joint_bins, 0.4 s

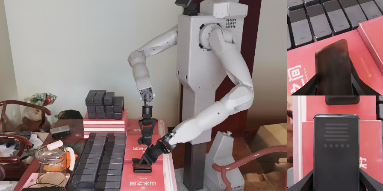R joints -65 -7 101 80 -80 -46 -15, 488 274 186, 16 41 -90, 93 -37 0, 54. L joints 10 56 -29 -72 33 12 39, 587 462 125, 52 -47 -71, -66 -75 2, 44. Camera 1053 1762 996, -32 -88 -34, -94 34 0

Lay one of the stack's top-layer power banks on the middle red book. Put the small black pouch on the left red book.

135 141 132 107 142 133 143 40 147 122 119 165 116 104 154 5
